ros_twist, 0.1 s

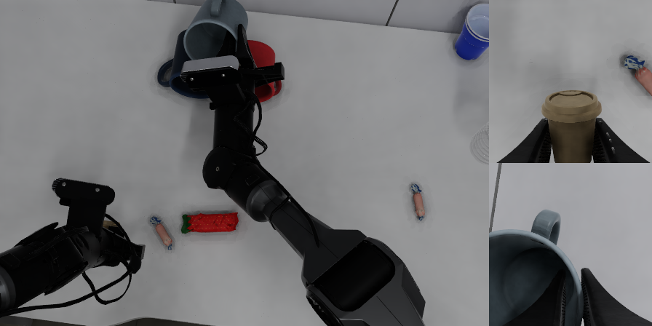R 551 61 159, 99 11 0, 10 -94 31, 10. L 233 220 60, 27 0 -96, -1 -100 -1, 28. Camera 105 -9 874, 32 4 -95, 13 -99 0

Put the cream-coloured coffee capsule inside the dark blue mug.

right_twist: {linear: {x: -0.009, y: -0.005, z: -0.008}, angular: {x: -0.02, y: -0.01, z: -0.02}}
right_gripper: {position: 0.000}
left_twist: {linear: {x: 0.000, y: 0.000, z: 0.000}, angular: {x: 0.00, y: 0.00, z: 0.00}}
left_gripper: {position: 0.019}
